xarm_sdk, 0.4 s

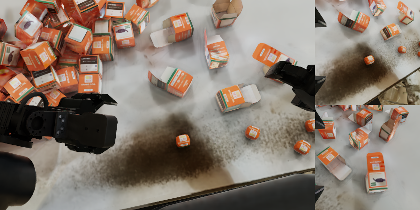R 341 -263 160, 46 28 -84, -59 -62 -52, 88. L 330 107 169, 5 -54 -84, -91 32 -26, 76. Camera 164 41 828, 27 -6 -96, -20 -98 0
right.set_servo_cartesian([341.0, -262.7, 160.2, -148.2, -6.9, -47.8])
right.set_gripper_position(693)
left.set_servo_cartesian([330.4, 107.3, 168.7, -162.9, -28.7, -117.6])
left.set_gripper_position(600)

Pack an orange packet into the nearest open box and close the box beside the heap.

right.set_servo_cartesian([346.8, -245.1, 141.6, -153.8, 6.4, -53.0])
right.set_gripper_position(617)
left.set_servo_cartesian([325.9, 61.7, 150.5, -165.8, -23.2, -133.7])
left.set_gripper_position(541)
